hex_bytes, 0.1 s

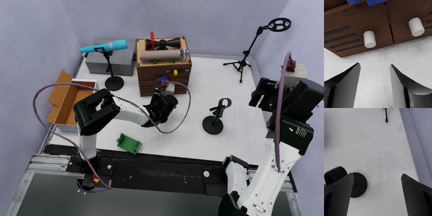R 378 504 378, 20 37 90, 98 0 -22, 67. L 2 753 541, -1 27 96, 97 22 -6, 40. Camera 849, 2 85 53, 100 -2 0

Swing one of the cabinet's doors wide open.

8008008008008008003777F57F88087F37DB77487D
